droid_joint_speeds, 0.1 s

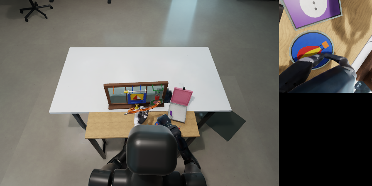R joints -23 -17 22 -17 -72 4 52, 439 -107 19, 24 13 -96, 83 49 27, 0, tips 1 97 165, 2 122 176, -12 97 120, -32 101 120, -51 103 118. L joints -20 1 -34 -2 -14 -13 36, 444 -6 229, 30 -76 57, 88 45 15, 12, tips -13 113 154, -13 153 160, 5 116 106, 20 117 104, 41 119 104. Camera -81 41 1200, 56 1 -83, 3 -100 1

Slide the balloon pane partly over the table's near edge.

[-0.02, -0.04, 0.07, 0.08, 0.06, 0.02, -0.10, 1.00, 0.000, 0.000, 0.000, 0.000, 0.000, 0.000, 0.000, 0.000, 0.000, 0.000, 0.000, 0.000, 0.000, 0.000, 0.000, 0.00, 0.00, 0.02, 0.01, 0.02, -0.04, -0.02, 1.00, 0.000, 0.000, 0.000, 0.000, 0.000, 0.000, 0.000, 0.000, 0.000, 0.000, 0.000, 0.000, 0.000, 0.000, 0.000]
